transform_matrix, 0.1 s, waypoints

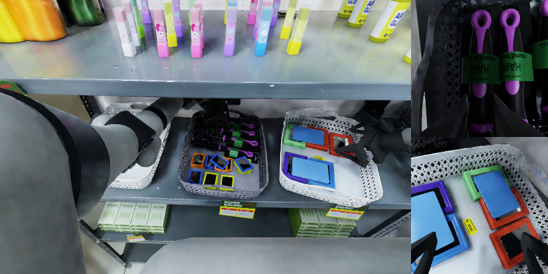R 457 -338 129, 64 38 -67, 68 -69 26, 86. L 629 -18 43, 0 -61 -79, -97 19 -14, 24. Base. Camera 64 62 547, 70 0 -72, 0 -100 0
right matrix: 0.363 0.678 0.640 0.457 0.621 -0.688 0.376 -0.338 0.695 0.261 -0.670 0.129; gripper: 0.086
left matrix: -0.235 -0.972 -0.004 0.629 -0.768 0.188 -0.612 -0.018 0.595 -0.141 -0.791 0.043; gripper: 0.024
base: 0.000 0.000 0.000

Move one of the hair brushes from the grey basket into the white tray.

right matrix: 0.358 0.681 0.638 0.458 0.620 -0.685 0.383 -0.338 0.698 0.259 -0.667 0.129; gripper: 0.087
left matrix: -0.231 -0.973 0.002 0.624 -0.773 0.182 -0.607 -0.023 0.591 -0.142 -0.794 0.053; gripper: 0.003
base: 0.000 0.000 0.001
